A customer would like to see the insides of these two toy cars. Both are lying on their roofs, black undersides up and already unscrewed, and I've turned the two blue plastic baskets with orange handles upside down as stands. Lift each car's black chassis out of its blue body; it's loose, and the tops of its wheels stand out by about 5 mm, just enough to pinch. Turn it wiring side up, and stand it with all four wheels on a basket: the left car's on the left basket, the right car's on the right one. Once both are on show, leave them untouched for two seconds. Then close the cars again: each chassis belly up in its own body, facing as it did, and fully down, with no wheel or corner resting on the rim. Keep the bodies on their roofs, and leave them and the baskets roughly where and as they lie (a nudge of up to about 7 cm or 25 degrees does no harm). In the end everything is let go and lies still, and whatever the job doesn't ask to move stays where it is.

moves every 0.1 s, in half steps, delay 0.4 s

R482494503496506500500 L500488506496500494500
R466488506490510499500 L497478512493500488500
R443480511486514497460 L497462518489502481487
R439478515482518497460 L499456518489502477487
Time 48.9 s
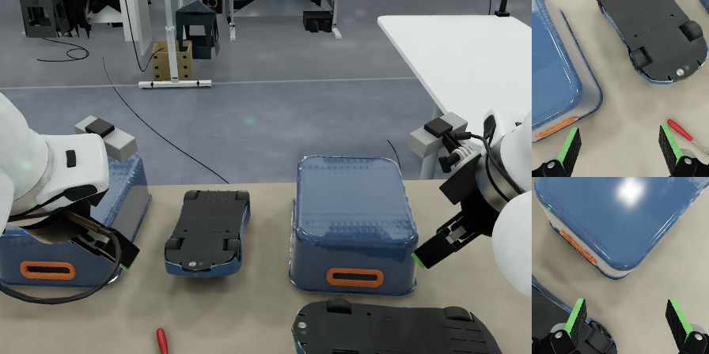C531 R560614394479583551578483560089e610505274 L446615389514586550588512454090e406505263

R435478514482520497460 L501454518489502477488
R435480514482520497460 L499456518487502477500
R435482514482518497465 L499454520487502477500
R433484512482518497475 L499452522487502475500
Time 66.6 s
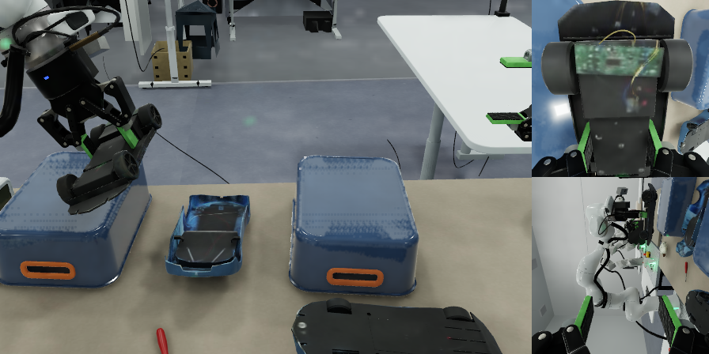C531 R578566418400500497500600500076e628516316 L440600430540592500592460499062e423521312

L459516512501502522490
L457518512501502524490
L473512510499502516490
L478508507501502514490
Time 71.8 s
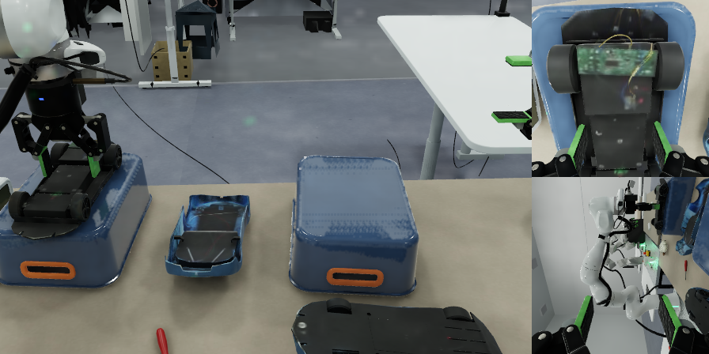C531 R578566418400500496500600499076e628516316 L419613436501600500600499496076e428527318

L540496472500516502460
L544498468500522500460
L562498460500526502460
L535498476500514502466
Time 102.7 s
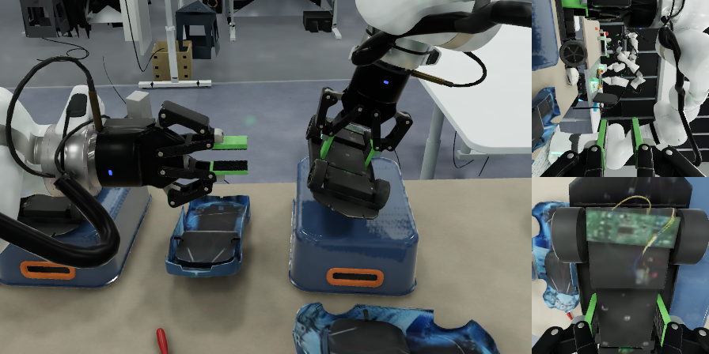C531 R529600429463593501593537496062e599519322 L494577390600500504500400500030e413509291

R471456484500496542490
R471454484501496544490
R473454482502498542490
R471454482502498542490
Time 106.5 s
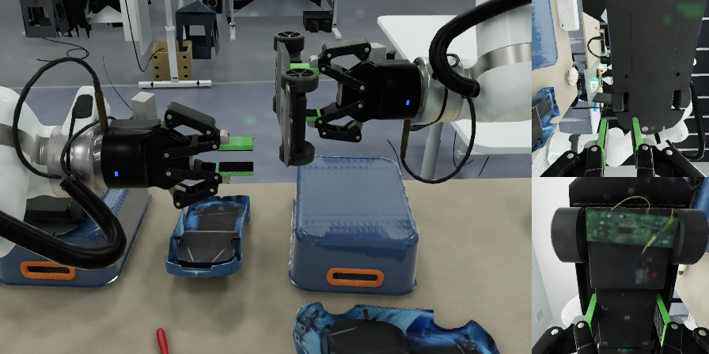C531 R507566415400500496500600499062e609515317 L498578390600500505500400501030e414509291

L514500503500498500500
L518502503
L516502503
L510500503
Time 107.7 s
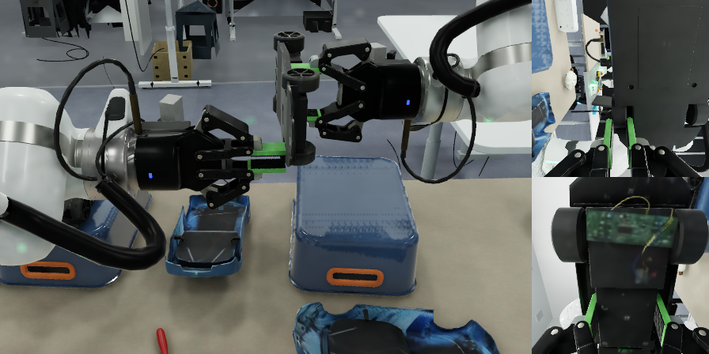C531 R507566415400500496500600499062e609515317 L506578391600501506500400502017e416510292

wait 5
R498500498500500500514
R500500498500500500514
R500500498500500500514
R504502504500502498508
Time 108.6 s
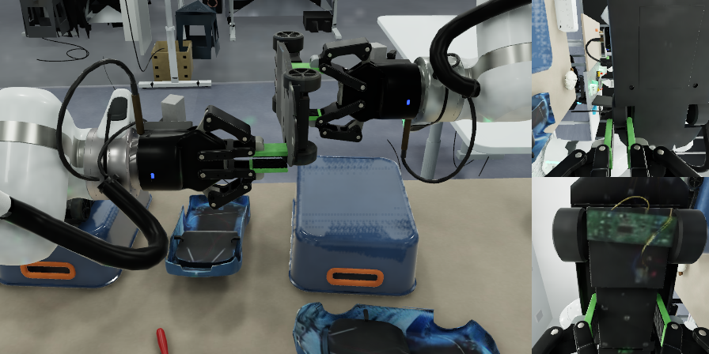C531 R507566415400500497500600499062e609515317 L506578391600501506500400501017e417510293

R508502506 L496496496
R504502502 L496498496
L496498496
L498500496
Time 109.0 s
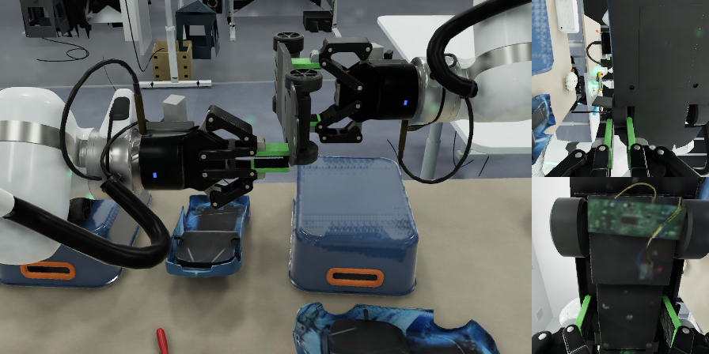C531 R506566414400500496500600499076e609515317 L507579391600501506501400502017e417510293

hold
hold
hold
R524500501
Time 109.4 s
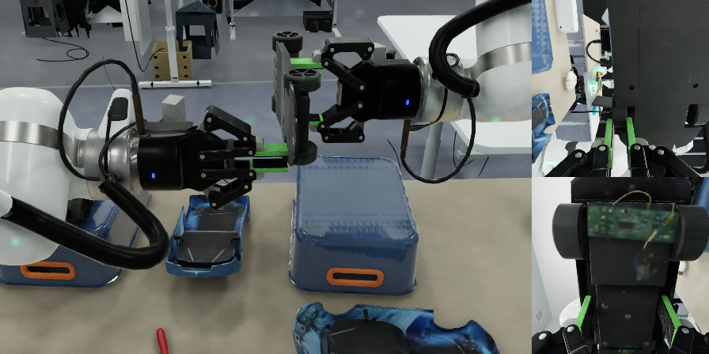C531 R507566415400500497500600499076e609515317 L506578391600501506500400502017e417510293

R548500501
R570498500 L502500498500506504490
R570500500 L504502496499510510490
R568500500 L504500500497512512490
R542500498 L504502504498508506490
R544498499 L506506500500510508490
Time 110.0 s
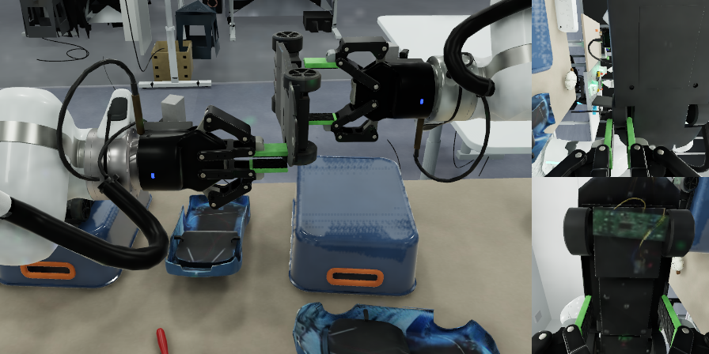C531 R515566416400500497500600500076e611514316 L506579390600501505501400501017e417510293

R552500499 L506506496501516514490
R576498502 L508502496501520518490
R552500499 L506500502499512512490
R542500498 L506506500499512510490
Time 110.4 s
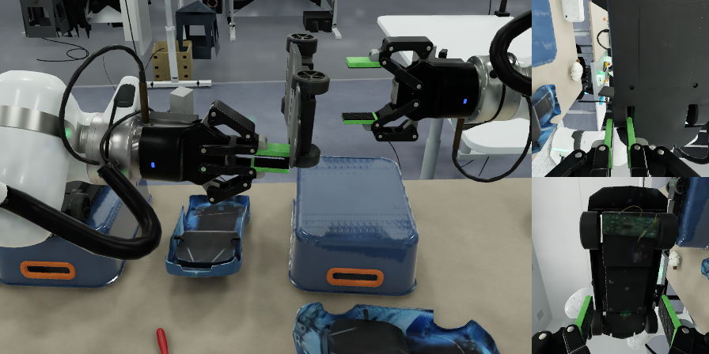C531 R526566416400500497500600500076e614514314 L507579389600508497508400502017e417510294

R550502499 L506506496501516514490
R576498502 L510502499501520518490
R550498501 L508502504501510512490
R540500500 L508506498501510510490
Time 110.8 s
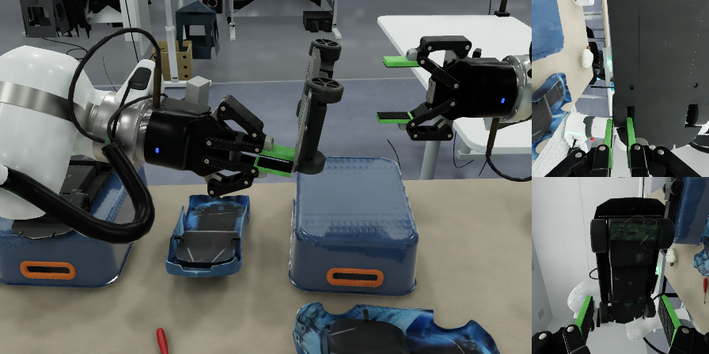C531 R538566416400500497500600499076e617513314 L508580388597518486518402500017e418511296

R548502503 L506506494503514512490
R578500504 L510504497503520516490
R552498503 L508502504501512510490
R540500502 L506506502501512512490
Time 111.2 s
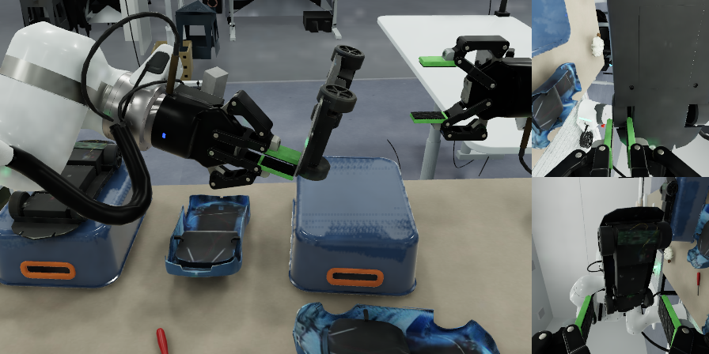C531 R549566416400501497501600500076e620513313 L509580387593528477527404496017e420513299

R548502503 L506506496505516514490
R576500504 L512504497507520516490
R574500502 L514508499507524518490
R556500503 L512514495509528523490
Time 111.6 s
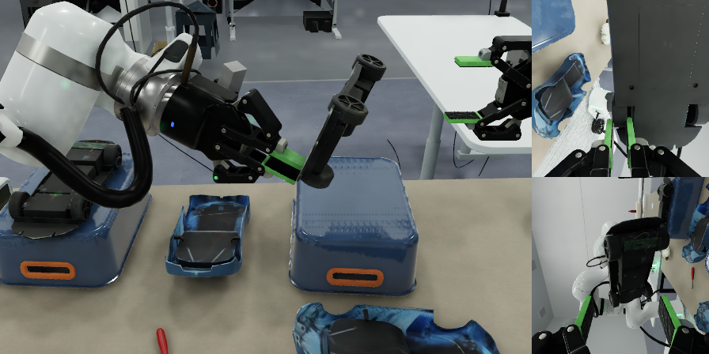C531 R561566417400500497500600500076e623514314 L510582386587536468535407490017e422515302

R532500502 L512512497511528525490
R516500501 L514512497513528525490
L512516495515528523490
L514516499515528521490
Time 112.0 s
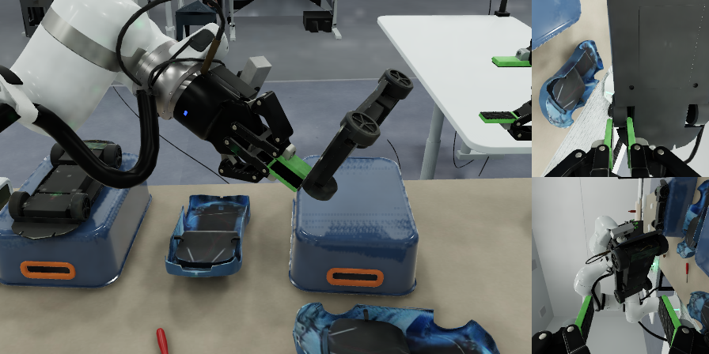C531 R576566418400500497500600500076e626515315 L512584384574550455545414477017e425518306

L512516497515528519490
L512518497517528519490
L514520497519528519490
L514520497519528519490
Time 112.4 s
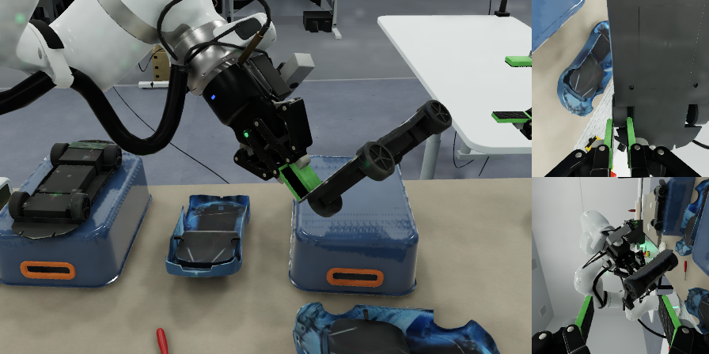C531 R578566418400500497500600499076e627516316 L514587382554567448552426458017e431523311

L512524497519528517490
L512524499521528515490
L512526495521530513490
L516526497523528511490
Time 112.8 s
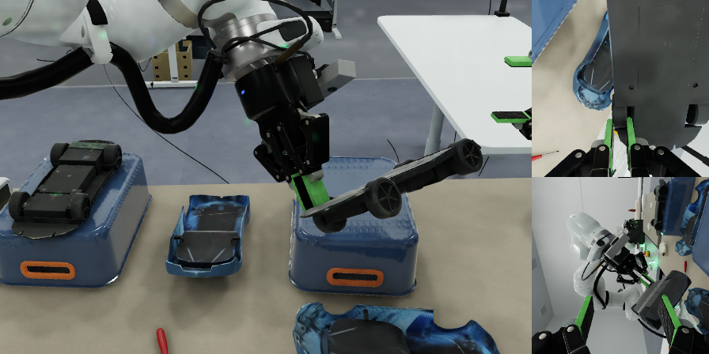C531 R578566418400500497500600499076e627516316 L516590381535578448551438441017e437527313

L514530497523528511490
L514530497525528509490
L512530495525528509490
L512530495526528507490
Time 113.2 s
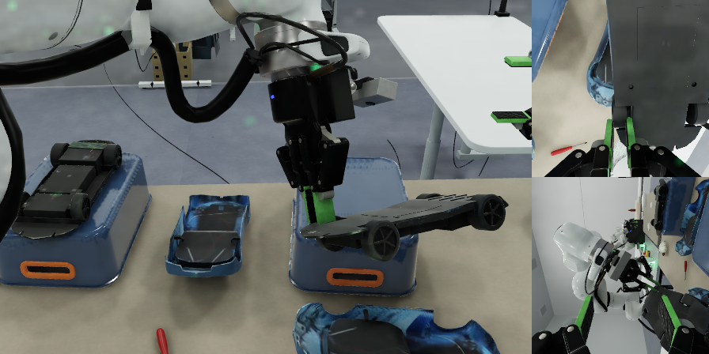C531 R578566418400500497500600499076e627516316 L518596379513589457540456420017e443529312

L512532495524526505490
L512528495522524503490
L508520496516516503490
L506516496512512501490
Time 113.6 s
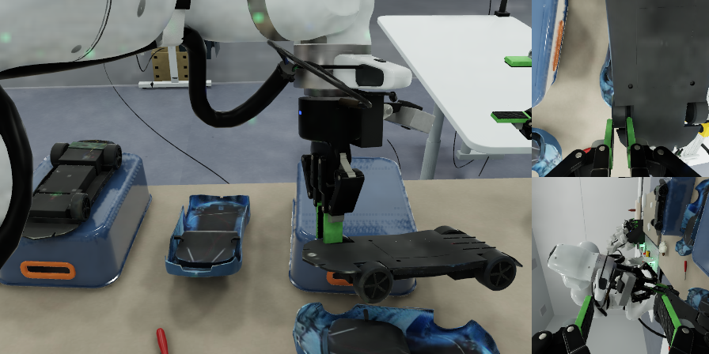C531 R578566418400500497500600499076e627516316 L520602379498596473524474406017e446528307

L508514500512512499490
L508516496512512501490
L508514494512512501490
L508512498512512501490
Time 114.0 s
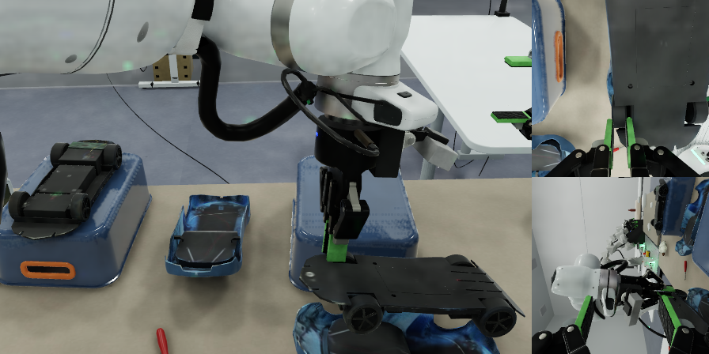C531 R578566418400500497500600499076e627516316 L521607378493599485511486402017e447524301

L508512498512512499490
L506508498506506498490
L506504498
L504500502
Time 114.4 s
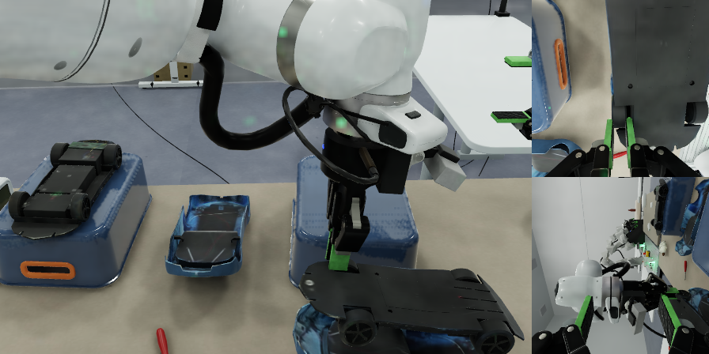C531 R578566418400500497500600499076e627516316 L522609377491599493503493400017e446523299

L506500500
L506500498
L506500498
L506500500
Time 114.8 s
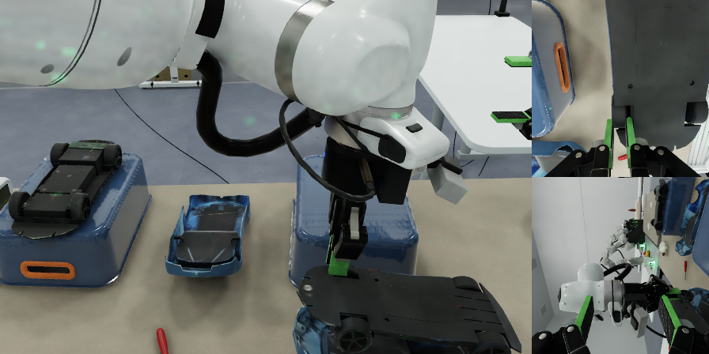C531 R578566418400500497500600499076e627516316 L522611377491600497500497400017e445521297

hold
hold
hold
hold
hold
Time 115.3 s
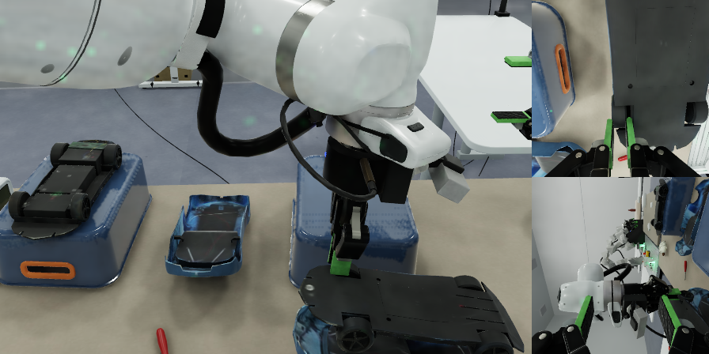C531 R578566418400500497500600499076e627516316 L523611377491600497500497400017e445522297

L498508500
L498516500498502498490
L496530500498502494490
L494536500497502490490
L492538496498502492490
L492536496
L496532496
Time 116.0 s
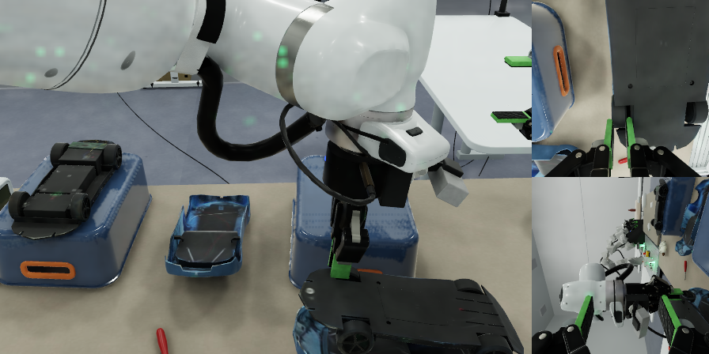C531 R578566418400500497500600499076e627516316 L523614377493600496499496400017e445522298

L496532498
L498526500
L498520500
L498510500
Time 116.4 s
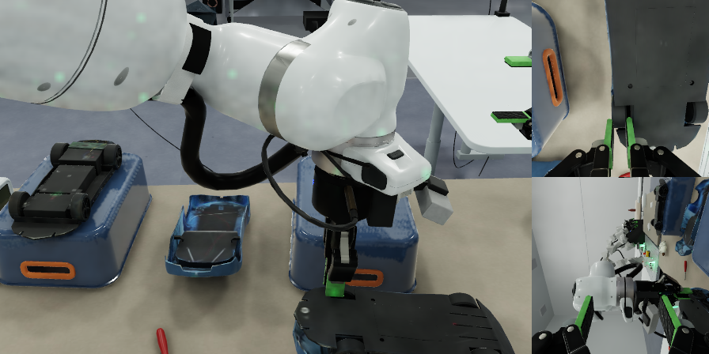C531 R578566418400500497500600499076e627516316 L522621377496600496498495400017e445521298

L498504500
hold
hold
L498502498498500500514
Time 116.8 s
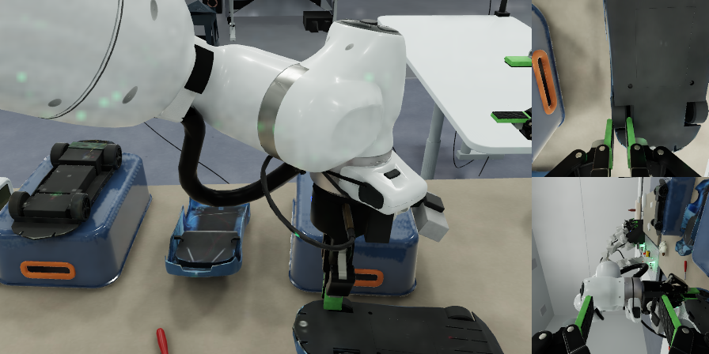C531 R578566418400500497500600499076e627516316 L521626377496600496498496400017e445522299

L498502498498500500513
L498502498500500500513
L500502498500500500506
hold
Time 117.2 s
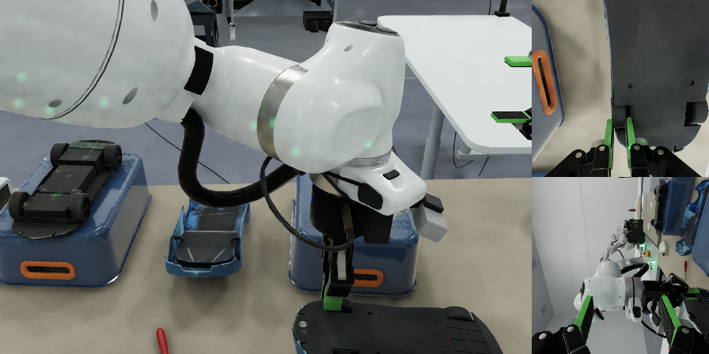C531 R578566418400500497500600499076e627516316 L521626377496600496498496400017e445522299

hold
hold
hold
hold
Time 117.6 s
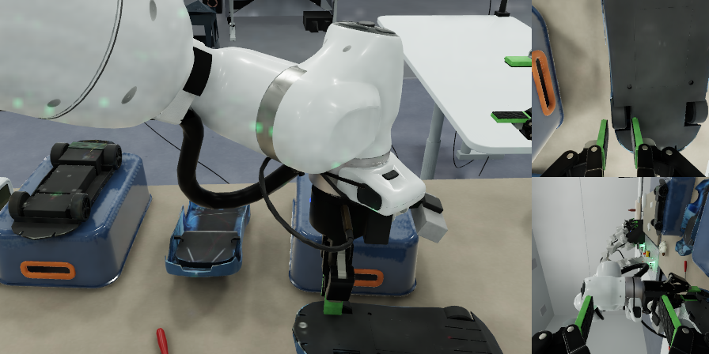C531 R578566418400500497500600499076e627516316 L521626377497600495498495400030e445522299

hold
hold
L500486502
L500474502
L500452502
L500444502
L500460502
L500484500
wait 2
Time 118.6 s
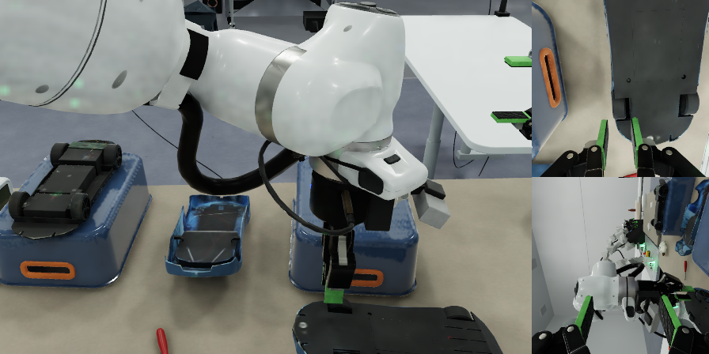C531 R578566418400500497500600499076e627516316 L521618377497600495498495400030e444521298

hold
hold
L485492511500492500500
L469486520500486500500
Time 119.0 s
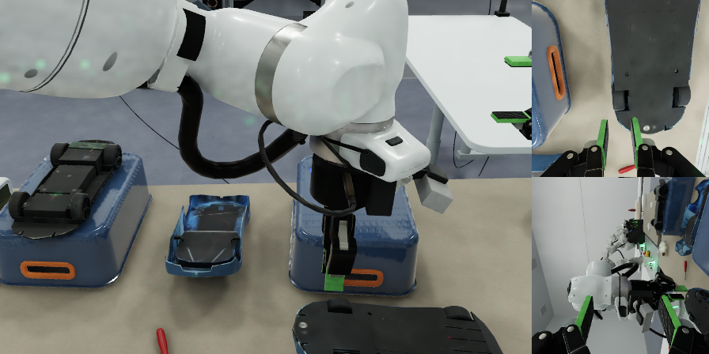C531 R578566418400500497500600499076e627516316 L521616377497600495498495400030e443520298

L448478527500482500540
L444476525500478500540
L442478527500476500540
L465488516500486500535
L465488514500486500526
L457484520500478500517
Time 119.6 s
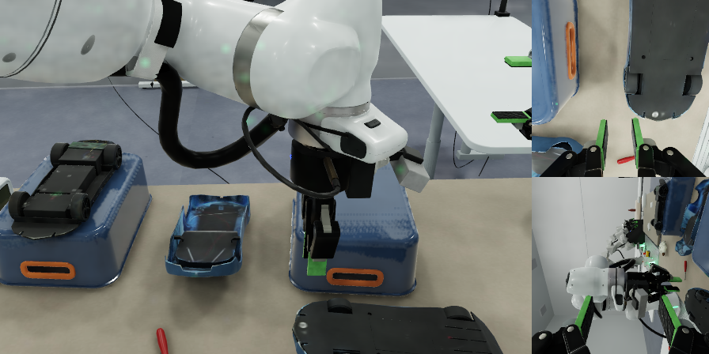C531 R578566418400500497500600499076e627516316 L512612383497600496512496401041e440519298

L436476532500474500508
L459484518500486498500
L467490512500486500500
L457488522500478500500
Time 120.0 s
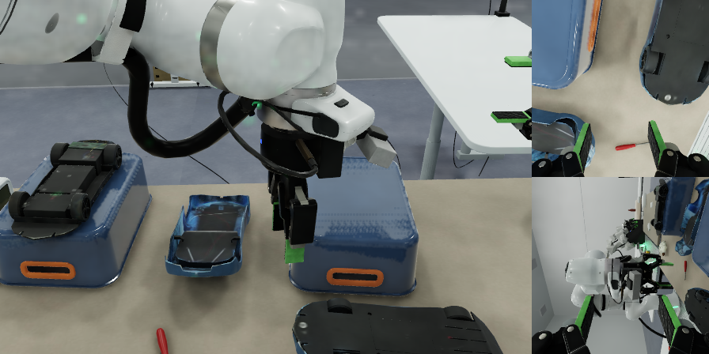C531 R578566418400500497500600499076e627516316 L505610387497600496524497403072e437517297

L436480534500476500500
L461484518500486498500
L471490514500486500500
L459490522500478500500
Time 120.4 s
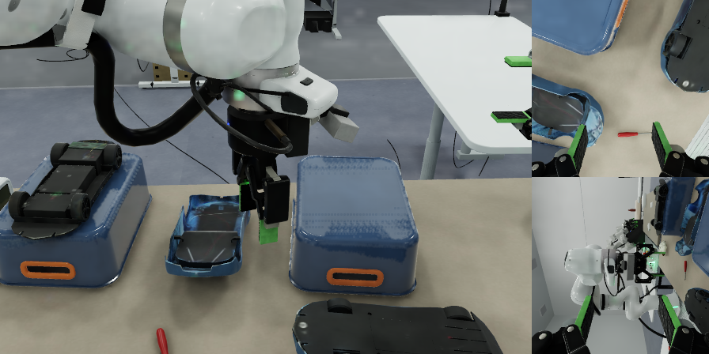C531 R578566418400500497500600499076e627516316 L494606393497600496540498409076e433515297

L434484536500474500500
L463488518500486498500
L471492514500488498500
L459494522500480500500
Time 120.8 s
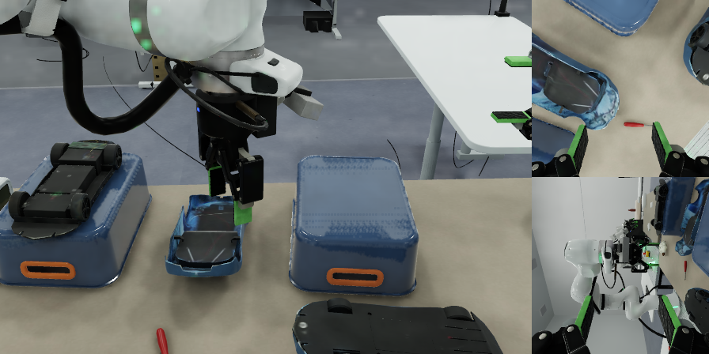C531 R578566418400500497500600499076e627516316 L486603397498600497551498414076e430515297

L434490536500474500500
L438490532500474500500
L446492529500476500500
L444496531500476498500
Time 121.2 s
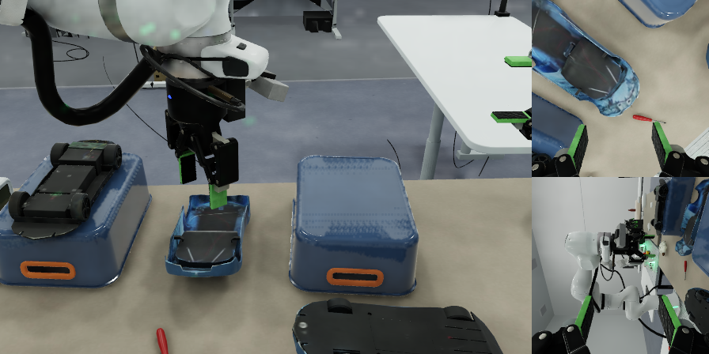C531 R578566418400500497500600499076e627516316 L476601403498600497563499422076e428514298

L442496533500474498500
L442498535500474500500
L446498533500476500500
L444500533500476498500
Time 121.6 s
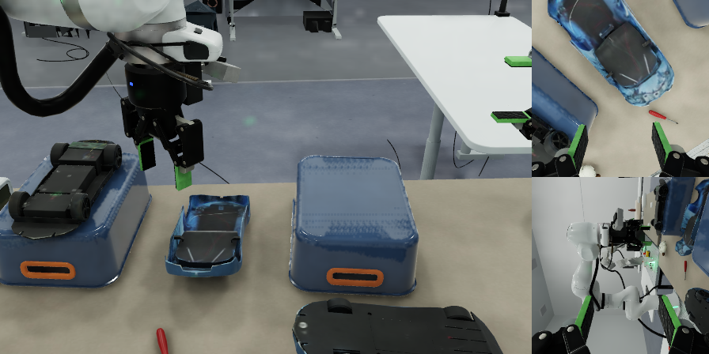C531 R578566418400500497500600499076e627516316 L461599411499600498578499437076e425515300

L442500533500474498500
L442502533500476500500
L446504533500476500500
L446506533500474500500
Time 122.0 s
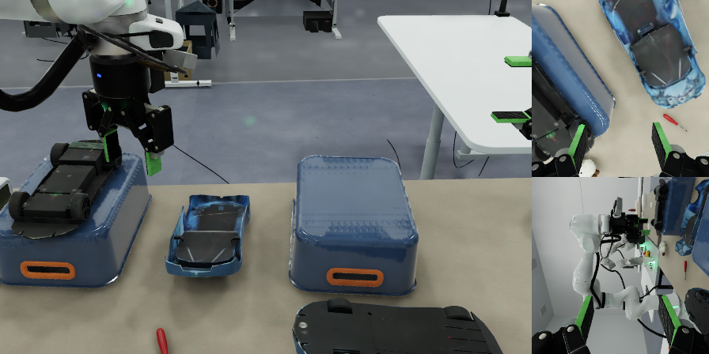C531 R578566418400500497500600499076e627516316 L448599418499600498589500454076e424516304

L442506535500474498500
L448504531500478498500
L460502526500482500500
L469502518500486500500
